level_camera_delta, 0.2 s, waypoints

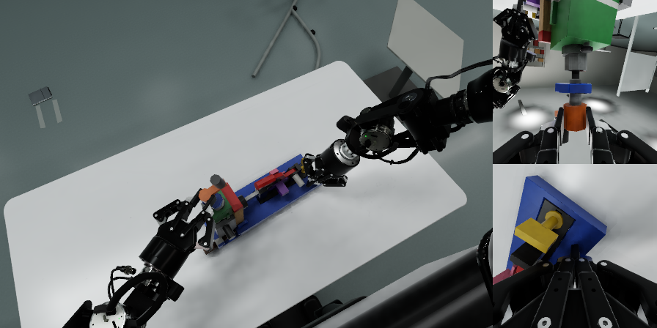R 171 809 349, -35 93 -5, 85 30 -43, 0. L -83 625 235, 51 5 86, -86 13 50, 27. Camera 847, 0 89 45, 100 0 0

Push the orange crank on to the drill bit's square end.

R500500500499501501500 L500500500500500500518
